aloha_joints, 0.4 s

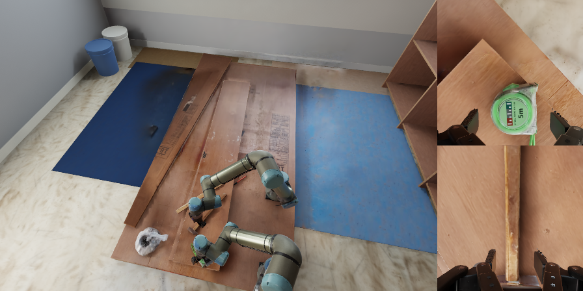R joints 116 -63 94 -122 -91 -36, 508 96 68, 0 0 -100, -89 45 0, 51. L joints 72 -91 130 -131 -91 27, 419 300 66, 1 0 -100, 70 71 0, 88. Camera 239 687 1669, 13 -62 -77, -98 -21 0
[1.250, -1.580, 2.274, -2.281, -1.582, 0.464, 1.00, 2.027, -1.091, 1.637, -2.127, -1.581, -0.632, 0.59]

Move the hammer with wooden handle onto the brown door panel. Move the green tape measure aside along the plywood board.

[1.252, -1.506, 2.307, -2.386, -1.583, 0.449, 0.95, 2.024, -1.049, 1.659, -2.189, -1.581, -0.636, 0.54]
